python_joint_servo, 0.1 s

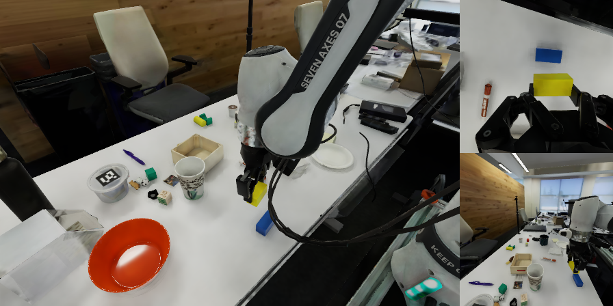R joints 10 4 8 -157 -1 161 2, 368 125 113, -2 0 -100, -31 95 0, 60. Camera 86 433 572, 61 -49 -63, -64 -77 -1
arm.servo_j([0.174, 0.069, 0.142, -2.749, -0.022, 2.817, 0.033])
arm.gripper.move(0.060)

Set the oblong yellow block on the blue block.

arm.servo_j([0.203, 0.140, 0.107, -2.846, -0.105, 3.000, 0.200])
arm.gripper.move(0.021)
